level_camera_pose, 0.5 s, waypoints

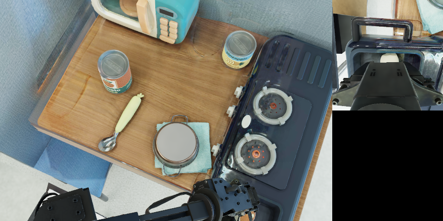R 113 726 55, 1 100 0, 35 0 94, 40. Camera 771, 0 94 33, 100 0 0
R528681264501600500535500594040

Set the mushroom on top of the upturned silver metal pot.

R527686264500600500535500594010
